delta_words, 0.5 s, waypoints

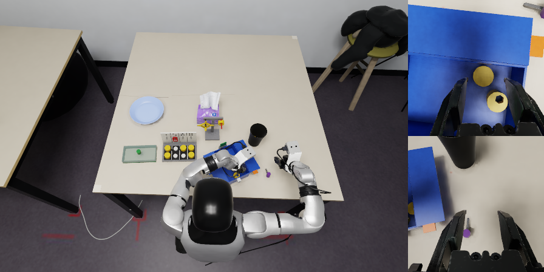R 352 941 414, -13 75 65, 98 1 18, 39. L 188 1020 404, 42 88 24, 51 -1 -86, 43. Camera 1077, 1 87 48, 100 -1 0

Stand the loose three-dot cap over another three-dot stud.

R left 14 down 2 near 3 ccw 12 tipright 4 open 1 L right 3 down 37 away 3 tipaway 1 open 1
